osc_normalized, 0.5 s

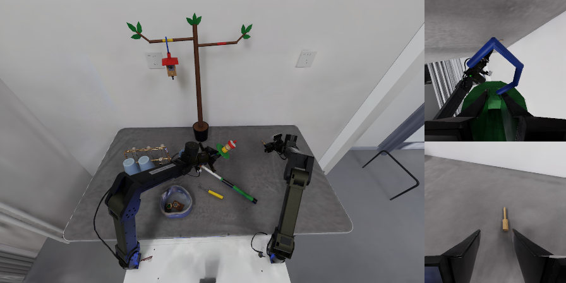R 604 -430 52, 76 32 -56, 36 -93 -5, 42. L 414 -82 205, 47 -81 -36, 88 41 24, 16. Camera -125 -22 880, 68 -3 -73, -4 -100 1

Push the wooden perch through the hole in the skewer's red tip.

[0.050, -0.058, -0.062, -0.033, -0.032, -0.016, 0.12, 0.000, 0.000, 0.000, 0.000, 0.000, 0.000, 1.00]
